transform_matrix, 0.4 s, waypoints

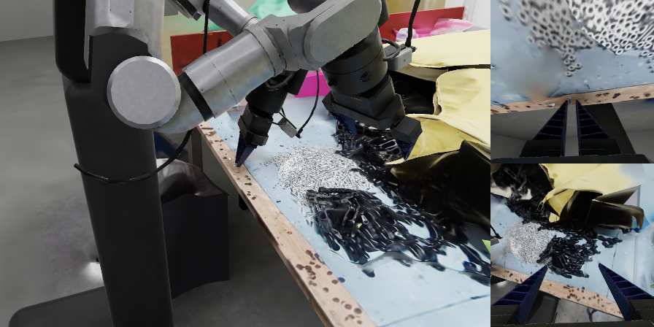R 349 -306 216, 56 17 -81, 28 -96 0, 103. L 234 55 13, -31 6 -95, -18 -98 0, 17. Camera -117 -840 556, 33 80 -50, 93 -38 0
right matrix: 0.782 0.282 0.556 0.349 0.228 -0.959 0.166 -0.306 0.581 -0.003 -0.814 0.216; gripper: 0.103
left matrix: 0.934 -0.183 -0.306 0.234 -0.174 -0.983 0.055 0.055 -0.311 0.002 -0.950 0.013; gripper: 0.017

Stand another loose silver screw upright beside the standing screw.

left matrix: 0.935 -0.179 -0.308 0.235 -0.169 -0.984 0.059 0.058 -0.313 -0.003 -0.950 0.012; gripper: 0.018
